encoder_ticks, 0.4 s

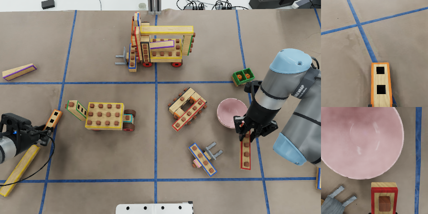R joints 41 -77 109 -99 139 59, 331 -320 101, -41 6 -91, -15 -99 0, 31. L joints -21 -81 -99 -154 -75 -54, 394 415 20, 54 -21 -82, -36 -93 0, 31. Camera 186 -21 805, 35 -1 -94, -2 -100 0
2520,1174,3286,921,3630,2715,31,1806,1127,917,299,1190,1434,31

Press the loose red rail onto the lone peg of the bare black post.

2542,1375,3082,1075,3671,3064,0,1806,1127,917,299,1190,1434,0
